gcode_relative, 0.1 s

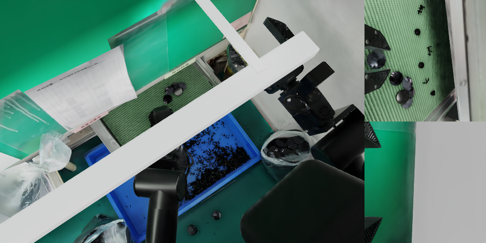R 438 -223 609, 99 6 14, 5 -100 5, 103. L 503 -12 217, 75 -23 -62, -28 -96 1, 31. Camera 172 120 1214, 25 -17 -95, -56 -83 0

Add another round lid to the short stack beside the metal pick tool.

T2 G91 G1 X-23.8 Y0.0 Z1.9 A0.0 B0.2 C-0.7 S25.2
